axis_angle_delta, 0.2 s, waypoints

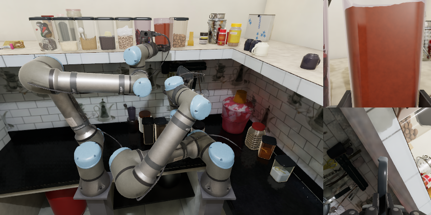R 306 -158 721, 97 -17 19, -25 -53 81, 12. L 433 -32 887, 90 -44 3, -44 -90 0, 86. Camera -644 -30 1058, 88 0 -47, 0 -100 0

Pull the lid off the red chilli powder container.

right position: -0.6 -1.5 -11.3; rotation: 0.10 0.73 -0.68 9.6; gripper: 0.0
left gripper: 7.3
